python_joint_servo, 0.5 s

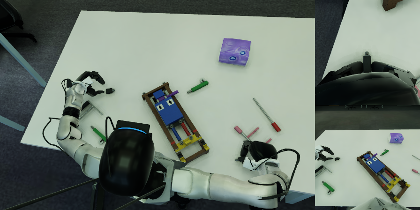R joints -6 -116 75 2 16 -40 -33, 150 -313 17, -14 49 -86, 97 26 -1, 11, tips -27 77 126, -26 96 121, -56 44 53. L joints -35 65 -32 34 -15 12 -17, 362 307 44, 16 -69 -71, 97 24 -1, 37, tips 25 60 123, 30 108 124, 53 40 49. Camera -98 -164 902, 42 21 -88, 20 -97 -14
right.servo_j([-0.109, -2.032, 1.311, 0.034, 0.288, -0.696, -0.570])
right.gripper.move(0.011)
right.move_thumb(-0.027, 0.077, 0.126)
right.move_index(-0.026, 0.096, 0.121)
right.move_middle(-0.056, 0.044, 0.053)
left.servo_j([-0.606, 1.143, -0.550, 0.594, -0.264, 0.214, -0.294])
left.gripper.move(0.037)
left.move_thumb(0.025, 0.060, 0.123)
left.move_index(0.030, 0.108, 0.124)
left.move_middle(0.053, 0.040, 0.049)

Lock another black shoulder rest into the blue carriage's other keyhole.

right.gripper.move(0.000)
right.move_index(-0.027, 0.096, 0.121)
left.servo_j([-0.584, 1.143, -0.604, 0.439, -0.212, 0.399, -0.179])
left.gripper.move(0.043)
left.move_index(0.029, 0.107, 0.124)
